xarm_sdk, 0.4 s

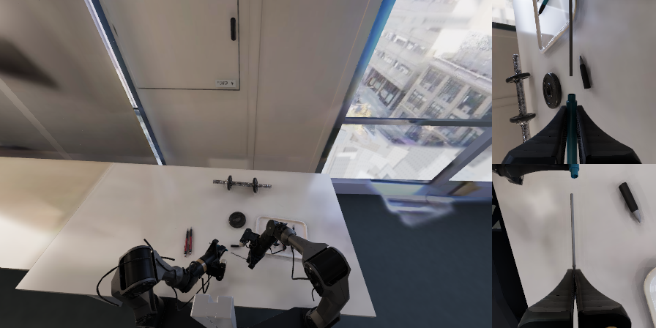R 190 -48 71, -25 42 -87, 87 -30 -39, 1. L 228 77 69, 71 -45 -54, -52 18 -83, 9. Camera -100 -42 952, 71 4 -71, 6 -100 1
right.set_servo_cartesian([190.3, -48.5, 71.1, -156.1, -16.8, 63.9])
right.set_gripper_position(7)
left.set_servo_cartesian([227.6, 77.0, 68.8, -123.0, -5.9, -118.5])
left.set_gripper_position(78)

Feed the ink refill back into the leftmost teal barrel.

right.set_servo_cartesian([192.4, -49.5, 68.7, -155.9, -16.9, 63.8])
right.set_gripper_position(0)
left.set_servo_cartesian([225.2, 68.5, 69.1, -122.9, -6.2, -118.4])
left.set_gripper_position(0)
